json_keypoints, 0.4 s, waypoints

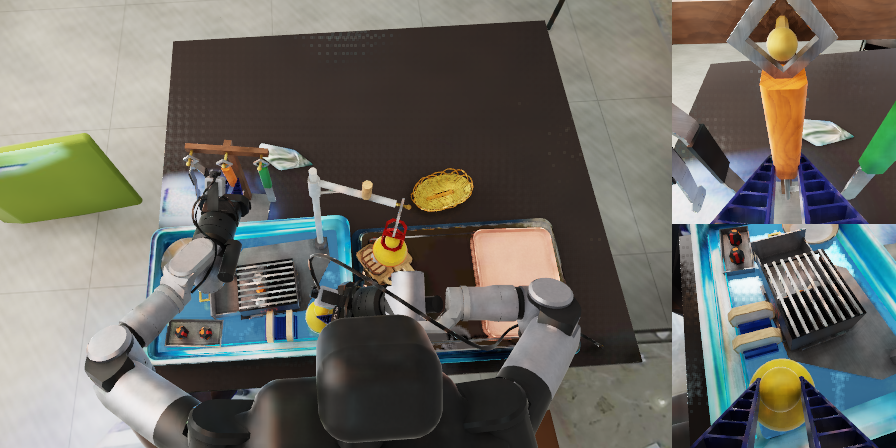R 290 54 148, 18 69 -70, 97 -26 0, 36. L 625 257 203, 93 -15 -33, -15 -99 1, 20. Camera 6 25 1356, 38 -2 -92, -7 -100 -1
{"right": {"points": [267.7, -28.2, 232.7, 262.6, 61.5, 148.3, 316.6, 47.0, 148.2]}, "left": {"points": [512.9, 274.6, 242.2, 621.8, 237.3, 202.9, 627.8, 276.7, 202.6]}}

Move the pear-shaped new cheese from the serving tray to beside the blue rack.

{"right": {"points": [267.5, -28.1, 232.7, 279.8, 56.9, 148.3, 299.1, 51.8, 148.3]}, "left": {"points": [521.2, 273.5, 239.2, 631.5, 245.8, 199.7, 634.6, 265.5, 199.6]}}
